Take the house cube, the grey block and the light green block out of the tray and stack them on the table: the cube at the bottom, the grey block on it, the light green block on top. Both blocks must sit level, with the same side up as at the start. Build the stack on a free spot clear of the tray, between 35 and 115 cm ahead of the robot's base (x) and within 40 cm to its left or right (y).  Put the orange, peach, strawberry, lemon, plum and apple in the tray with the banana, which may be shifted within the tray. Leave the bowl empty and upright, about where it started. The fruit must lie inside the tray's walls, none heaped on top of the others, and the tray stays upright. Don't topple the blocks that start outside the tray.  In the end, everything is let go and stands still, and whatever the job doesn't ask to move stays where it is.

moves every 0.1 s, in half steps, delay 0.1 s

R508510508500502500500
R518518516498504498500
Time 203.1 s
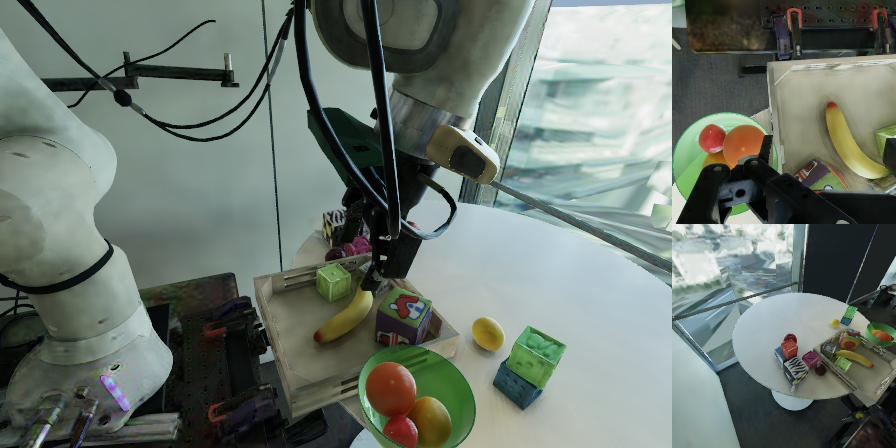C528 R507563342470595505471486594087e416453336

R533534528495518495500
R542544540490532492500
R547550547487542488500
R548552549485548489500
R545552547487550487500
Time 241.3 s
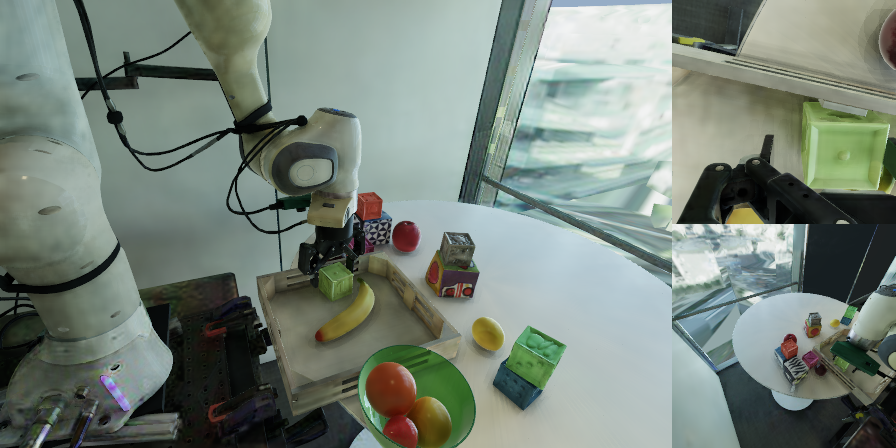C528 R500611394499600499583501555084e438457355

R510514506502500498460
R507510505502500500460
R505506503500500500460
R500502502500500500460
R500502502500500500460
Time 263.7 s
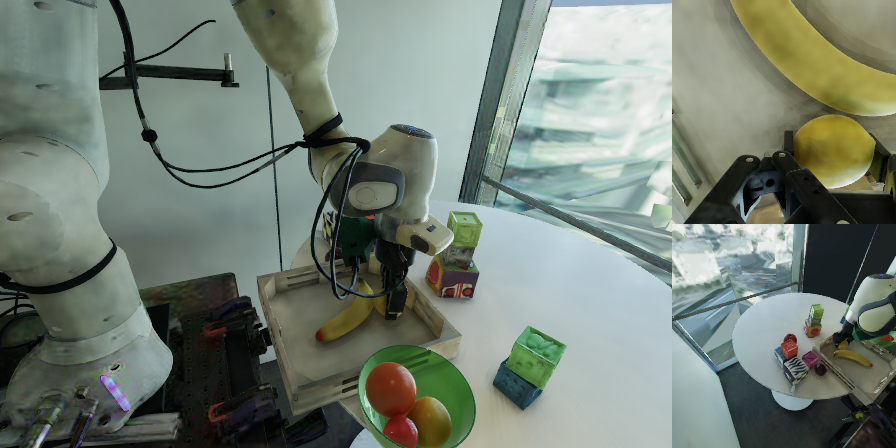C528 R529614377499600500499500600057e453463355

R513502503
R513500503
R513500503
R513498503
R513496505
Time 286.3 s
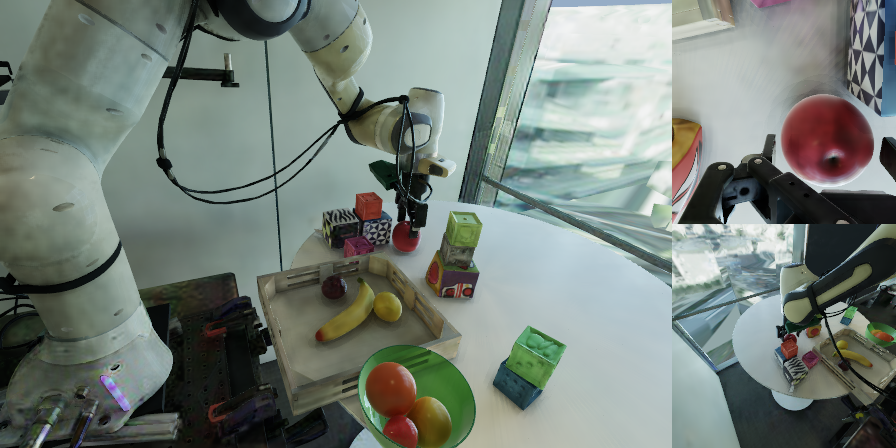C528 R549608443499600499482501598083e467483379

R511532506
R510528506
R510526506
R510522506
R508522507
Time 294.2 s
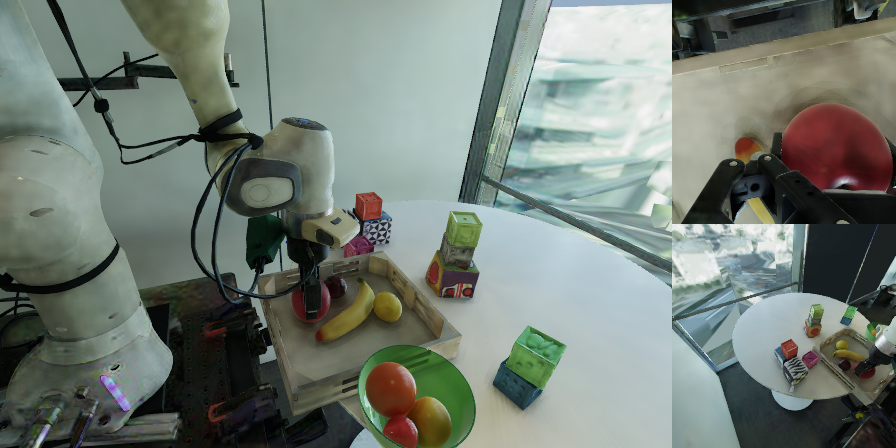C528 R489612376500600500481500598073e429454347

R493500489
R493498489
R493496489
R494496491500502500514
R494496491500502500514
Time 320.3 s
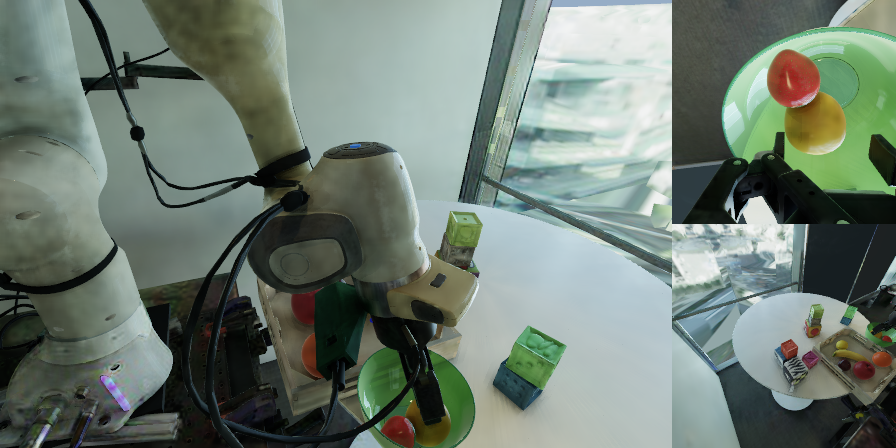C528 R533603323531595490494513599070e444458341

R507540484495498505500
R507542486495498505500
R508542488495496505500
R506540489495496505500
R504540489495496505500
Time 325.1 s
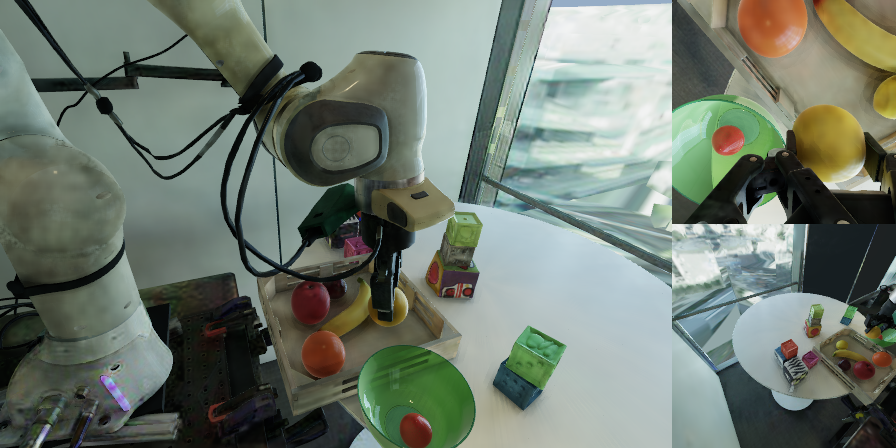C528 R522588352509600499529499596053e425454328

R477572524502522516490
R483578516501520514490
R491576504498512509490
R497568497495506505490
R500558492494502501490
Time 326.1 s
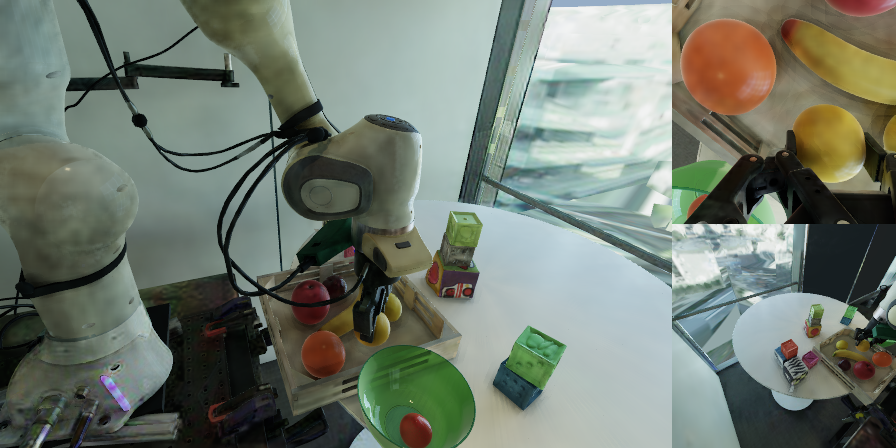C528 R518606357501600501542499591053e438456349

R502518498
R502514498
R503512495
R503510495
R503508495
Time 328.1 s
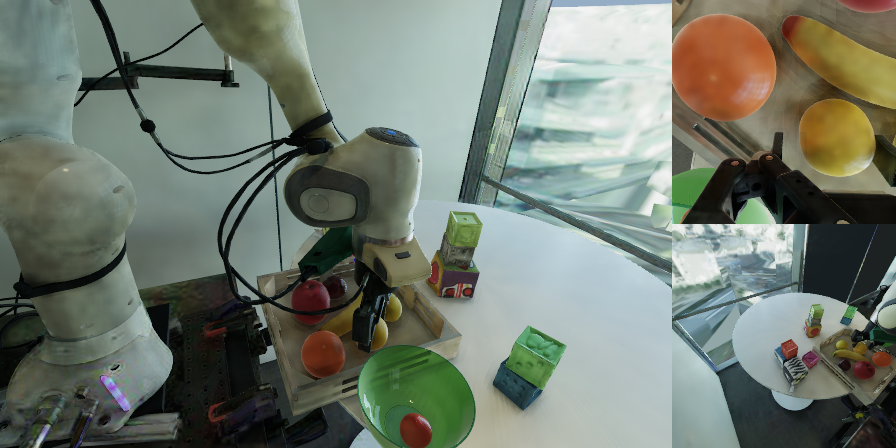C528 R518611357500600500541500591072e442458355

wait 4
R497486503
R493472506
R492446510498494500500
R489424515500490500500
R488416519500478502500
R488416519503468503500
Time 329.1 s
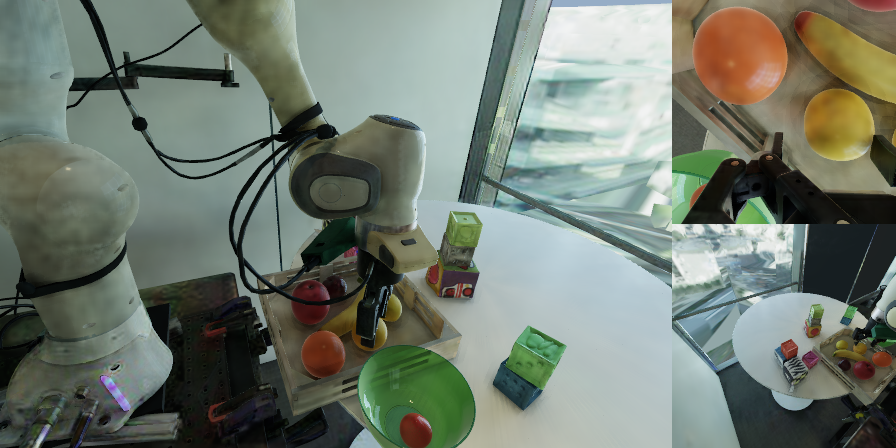C528 R518605355499600495536505593072e439457350

R492426508501460504500
R497434497499456504500
R502446483497452505500
R508454472495450507500
R510466463493448508500
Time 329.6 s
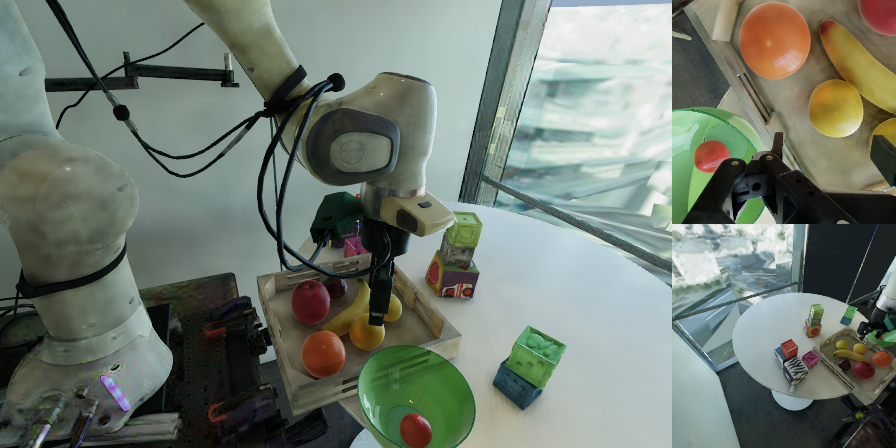C528 R519594355496600492510508599072e431454336

R513472458493446508500
R514480454493446508496
R514486454494446510500
R516492451492446510494
R518496451492446510500
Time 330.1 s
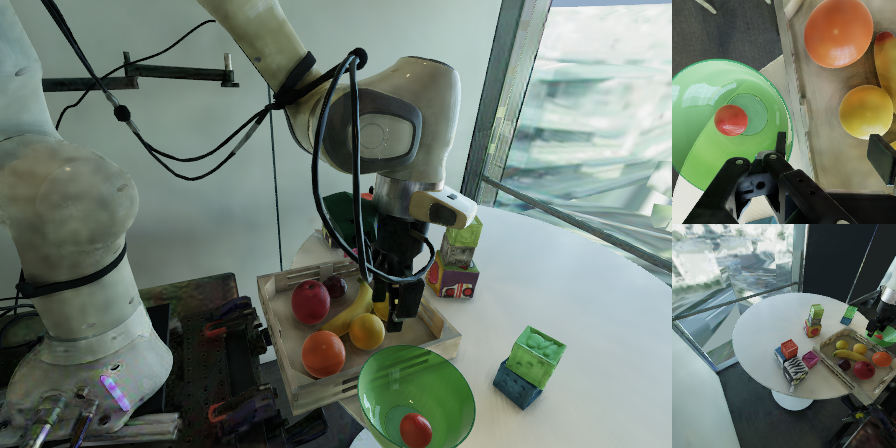C528 R521590346493599488477510597068e431454334

R520500451490446510500
R522502450488446511500
R522504450488446513495
R524506452488446513495
R524508452489448515495
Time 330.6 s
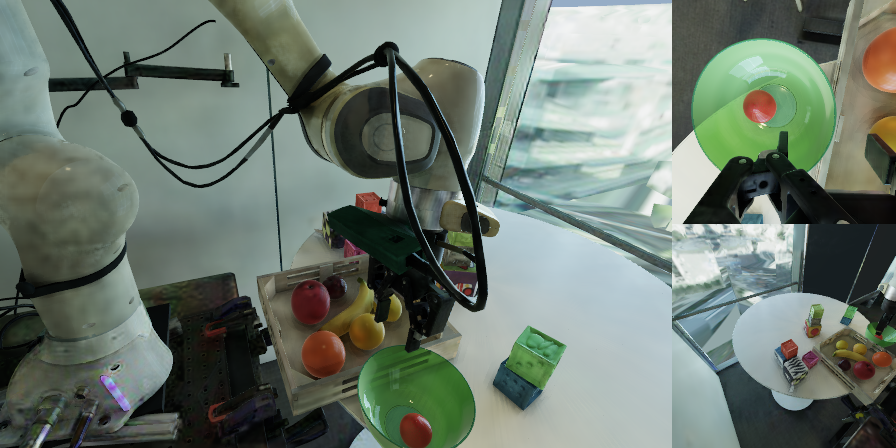C528 R523589336491598482446510584062e433455337

R523510454489448515500
R518508469490464510500
R517508474492470508500
R517510476493474508500
R517510476495476507500
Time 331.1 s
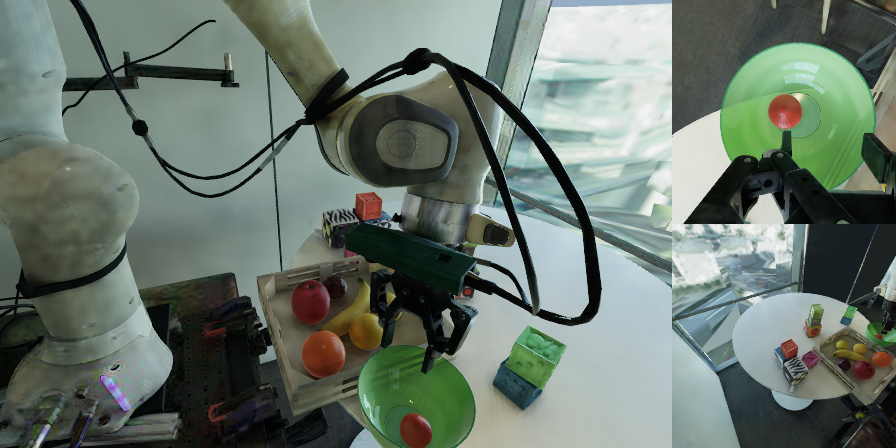C528 R525591329488596475426508566059e438456344

R517508474497480505500
R516506480497486503500e516506517
R515508484498490498500
R512512491500492498500
R512514491500492498500
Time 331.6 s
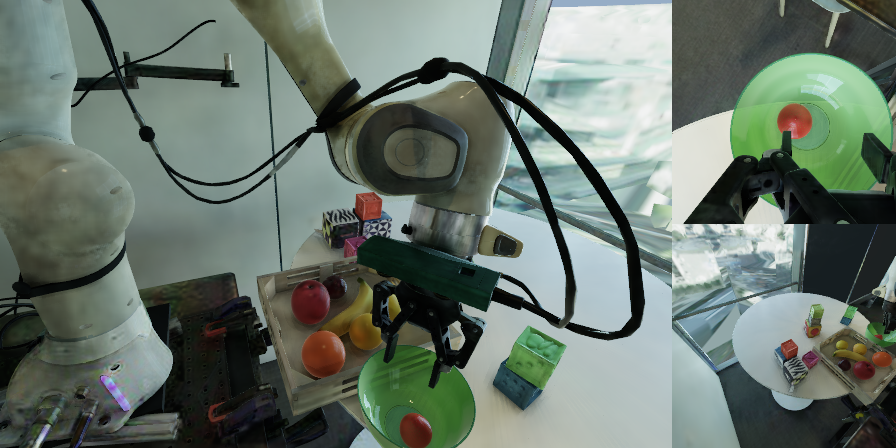C528 R526592324486595473419505559059e441457348

R513516493499494496500
R514514497499494496500
R515510501499496494500
R513506503499498494500
R513504505
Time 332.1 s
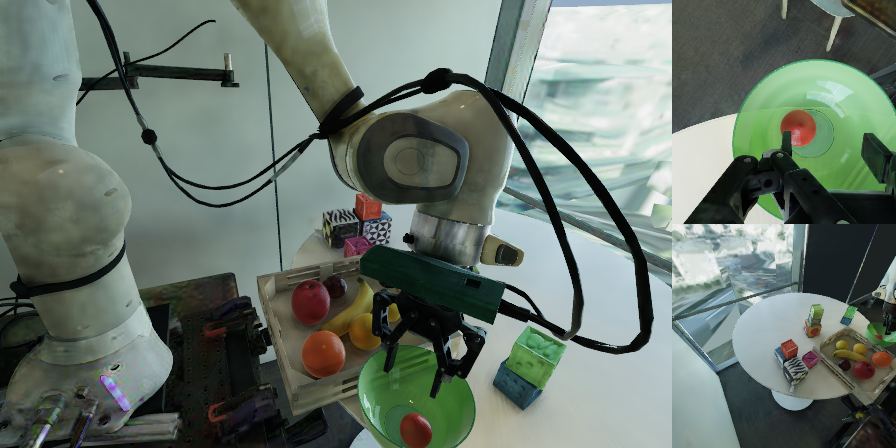C528 R526594322485595472418504557059e443458349

R513504505
R514502507
R510504506
R505502505
hold
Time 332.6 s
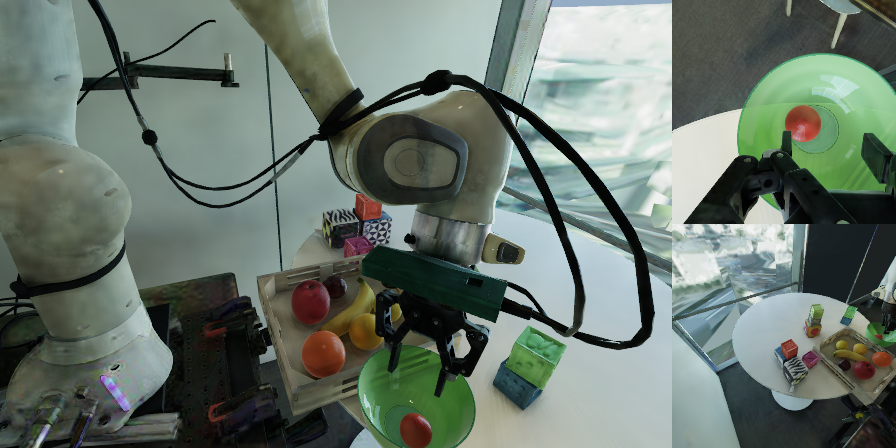C528 R528594323487595472417506556059e443458350

hold
hold
hold
hold
hold
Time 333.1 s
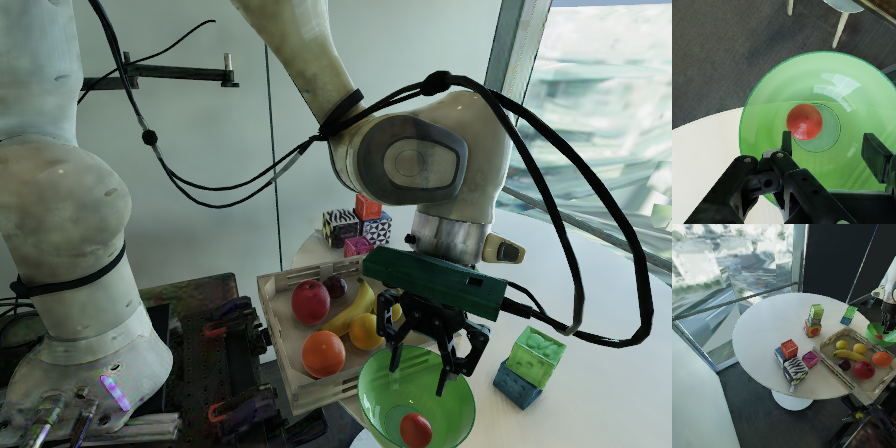C528 R528594323488595471417506556059e443458350

hold
hold
hold
R500506498508498490500
R503508495518496480500
R502512491525496472500
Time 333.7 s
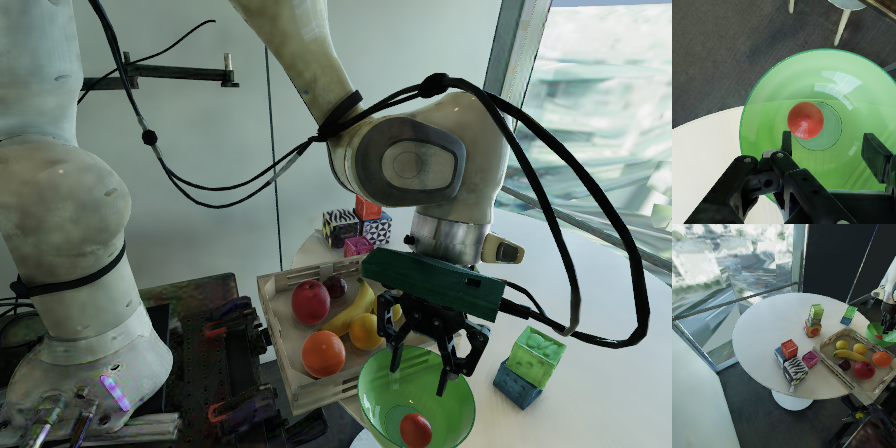C528 R529595323491596472418508556059e443458350

R497510488530496469500
R492510493526494478500
R492510500520494487500
R495514505513494495500
R499516504507494496500
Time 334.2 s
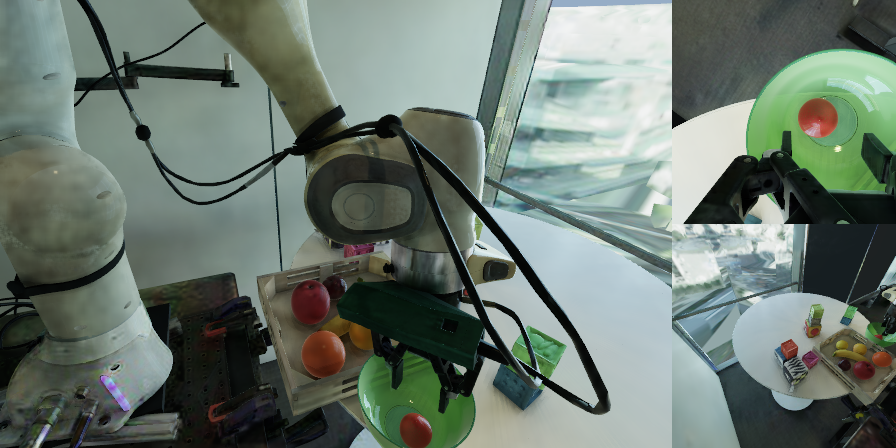C528 R529599320505598483419514557059e441457345

R502516502504494499500
R501520496
R502524491
R503528487
R503522487496494501500
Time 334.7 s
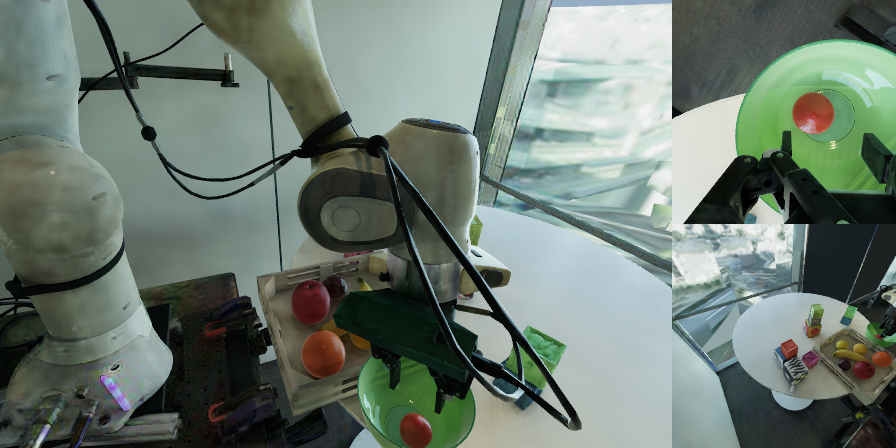C528 R529601322506599487419513558059e443457346

R503522487496494501500
R504522489
R504524489
R503520487
R505522487
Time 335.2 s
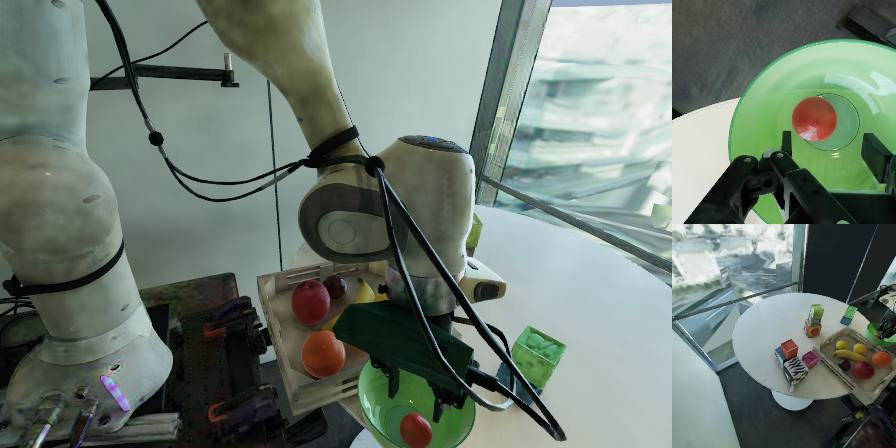C528 R529606321506599486419513558059e447459350

R505524487
R508526488
R508520488
R510520488
R512520487
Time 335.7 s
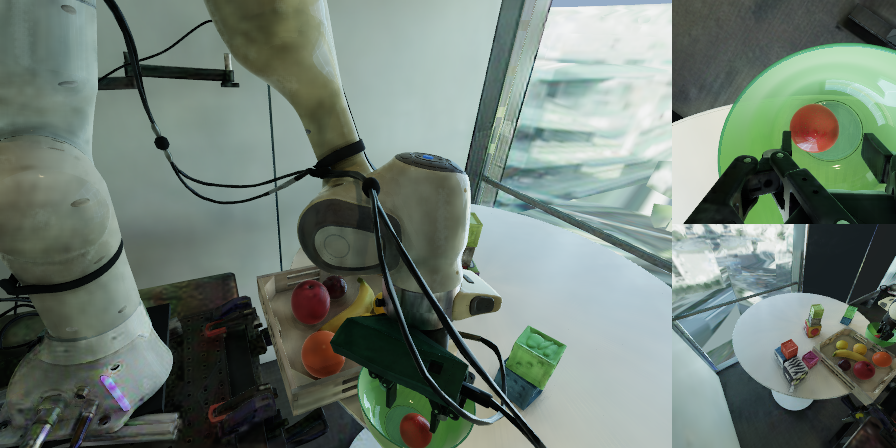C528 R529610321506599486419513558059e451461352

R512520487
R512514487
R510514490
R510516490
R508514492
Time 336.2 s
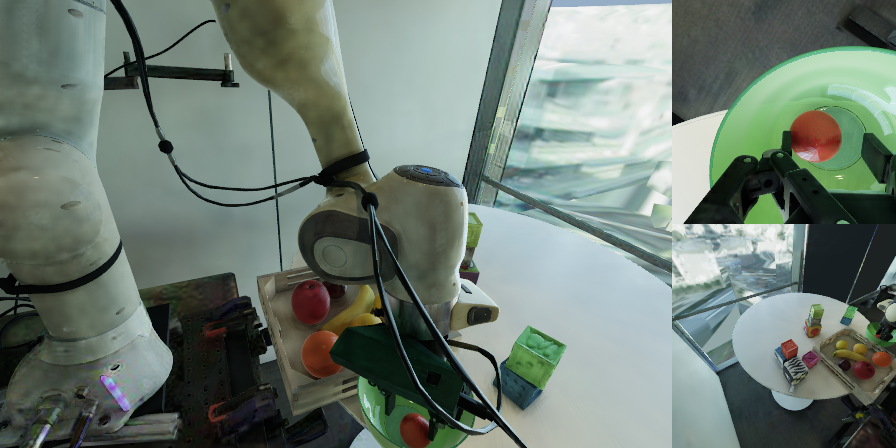C528 R529613320506599486419513558059e454463353

R508514490
R506514490
R505510493
R505508493
R503506493
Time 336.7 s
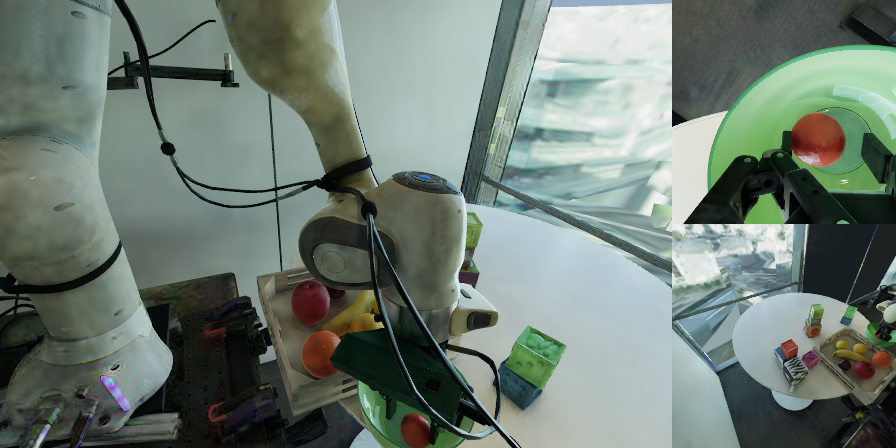C528 R529615320507599486419514557059e455464354

R503506493
R505504493500496502460
R505502495500496502460
R505500497500498502460
R504500499500498502460
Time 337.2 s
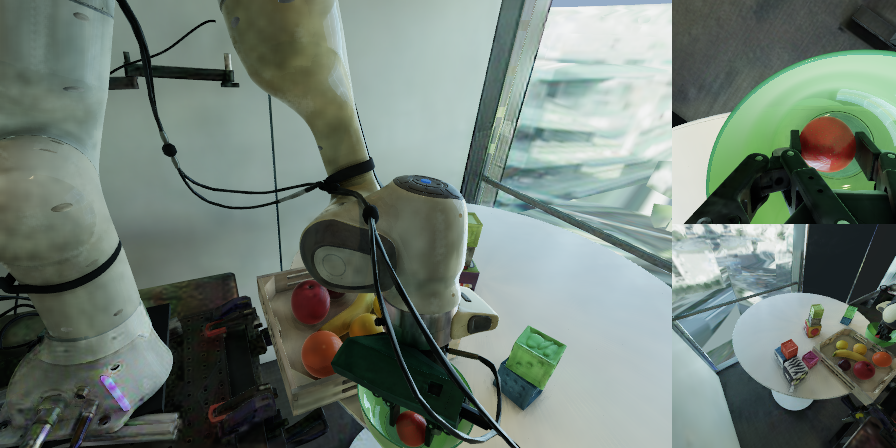C528 R529616319506599486418513556044e456465354

R504500499500500500460
R504500499500500500460
R502500500500500500460
hold
hold
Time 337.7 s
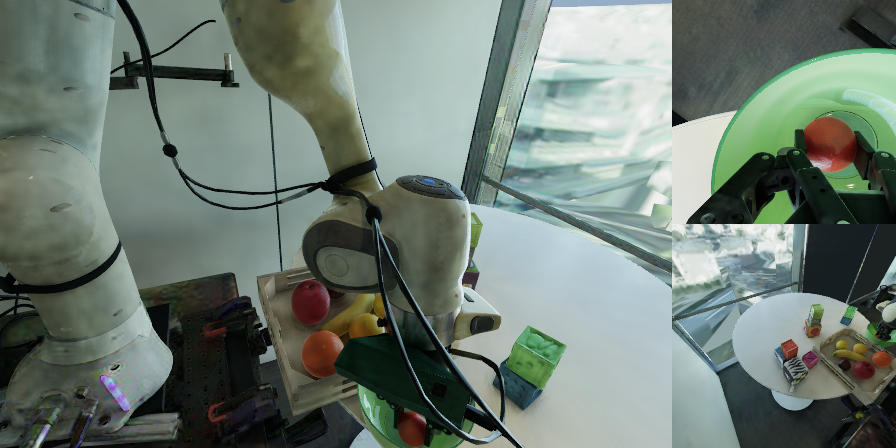C528 R530616319506599486418513556040e456464354

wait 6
R495488503
R493474506
R490444512
R490414521502498502490
R491382543507494503490
R492364563513490503490
R493368590519488504490
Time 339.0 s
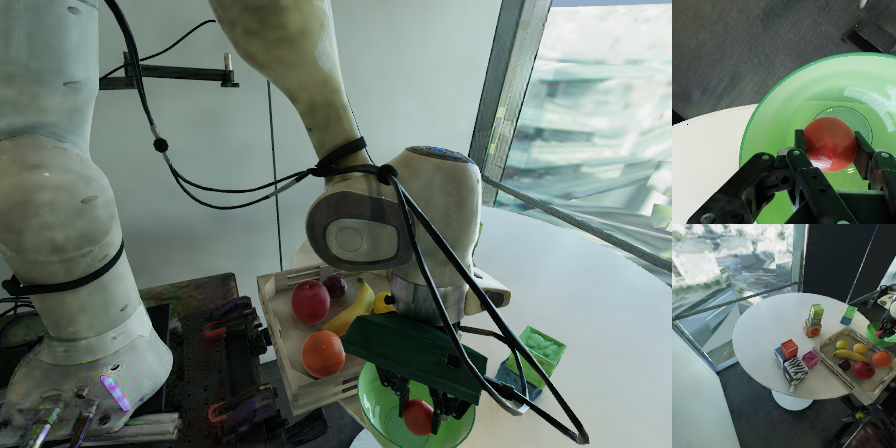C528 R531605319505598482416514552040e449461352

R493380608521488503490
R497414615521488503490
R501444615517490502490
R504470610511490504490
R505496607507490505490
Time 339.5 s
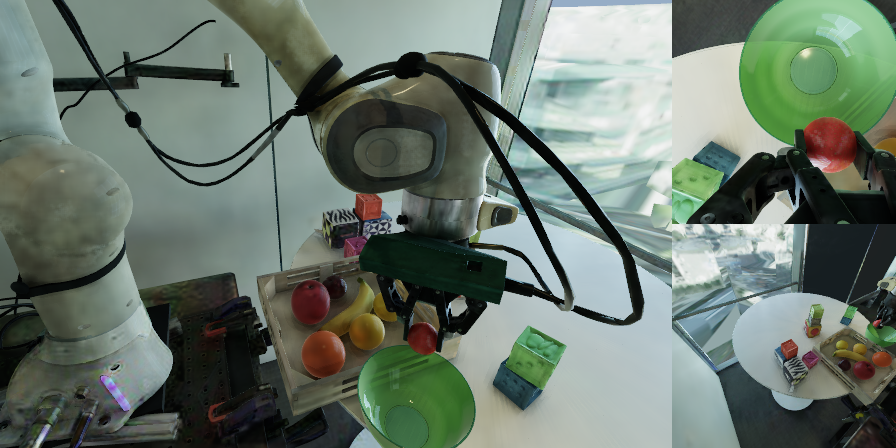C528 R532587336504600492411507545040e434455337

R509512607507490505490
R514522599505488505490
R518544582503488503490
R521560569501486504490
R521564551498488502490
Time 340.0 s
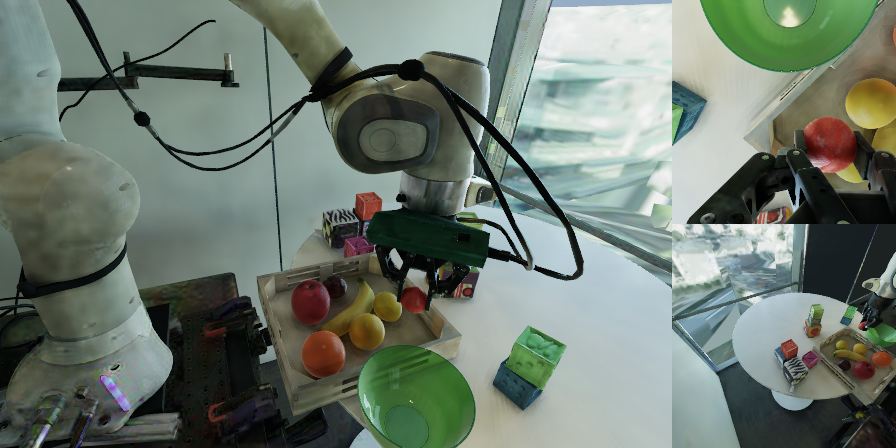C528 R533589356501600501408500539040e437456345

R521578530496490499490
R520580514494492499490
R517576502495494497490
R515566493495496497490e547532547
R514554491
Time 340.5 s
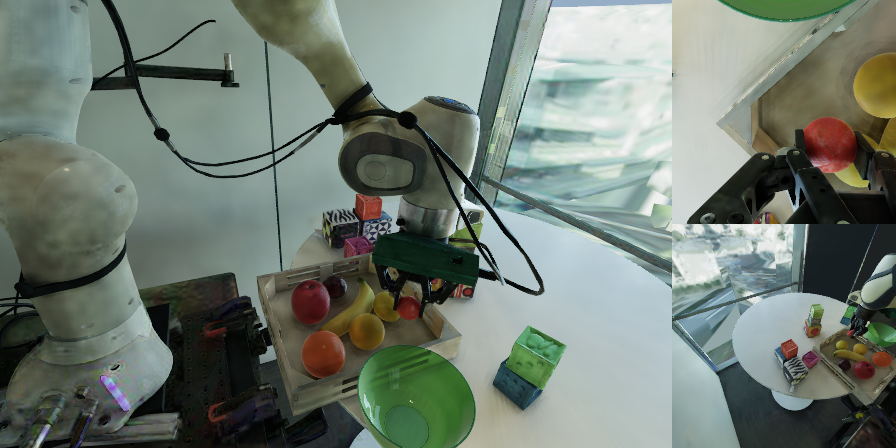C528 R535603363499600502406498534040e446461361

R512542491
R513532493
R511526495
R511522495
R509520496
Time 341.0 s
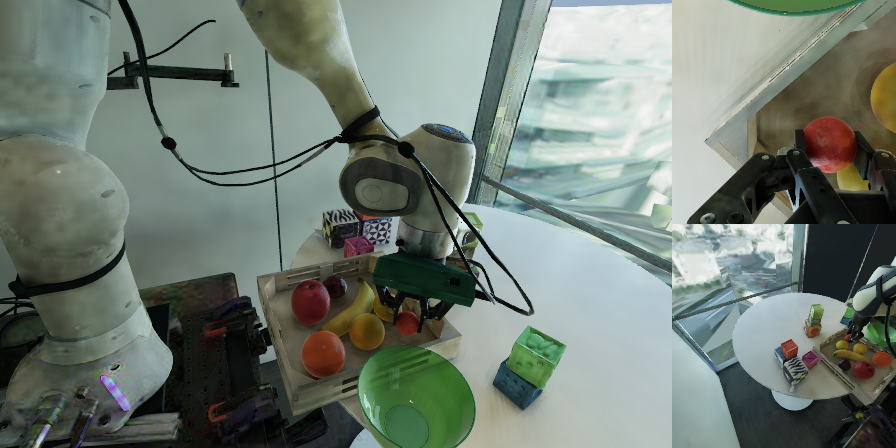C528 R535611363499600501406498533040e451465366

R509514494
R509512494
R509510494
R509508494
R509508494
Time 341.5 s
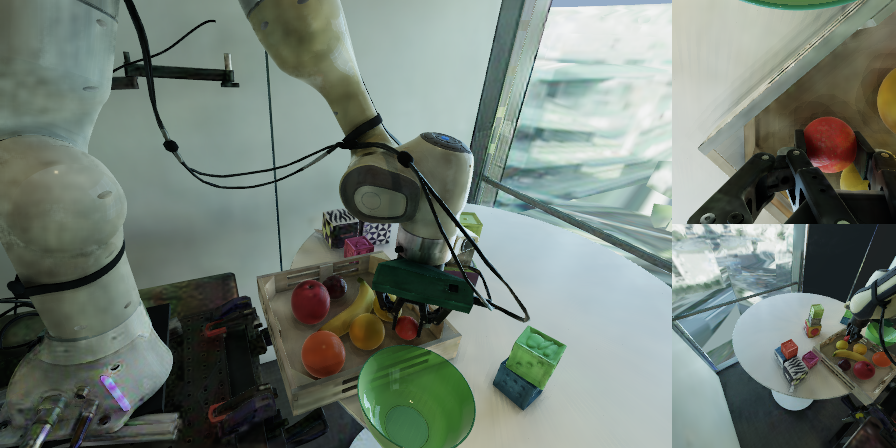C528 R535613363499600501406498533040e453466367

R509506494
R509504494
R509502494
R509500494
R505500495500500498515
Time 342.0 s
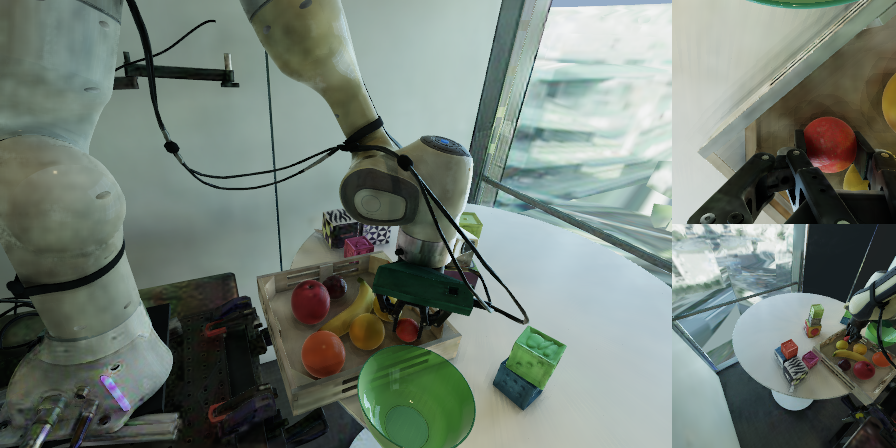C528 R536614363499600501406499533040e454467368

R503500497500500498515
R502500498500500500515
R500500500500500500510
hold
hold
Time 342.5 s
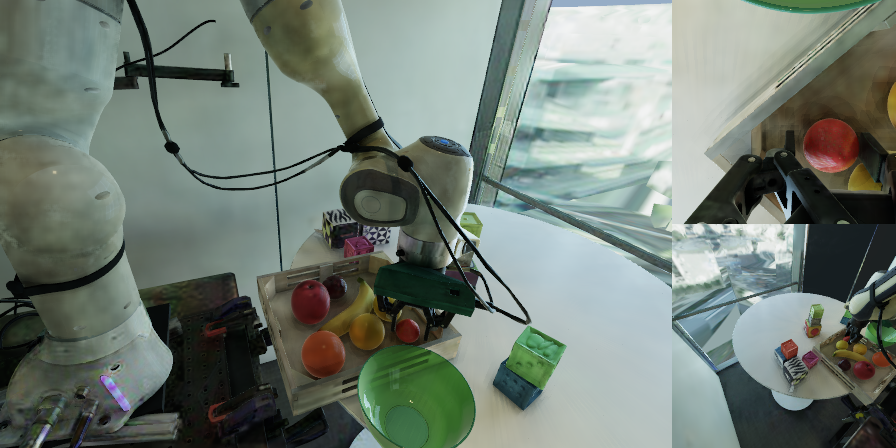C528 R536614362500600500406500533055e454467368

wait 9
R500486500
R500474500
R500442500
R496412499
R491376504
R484352510
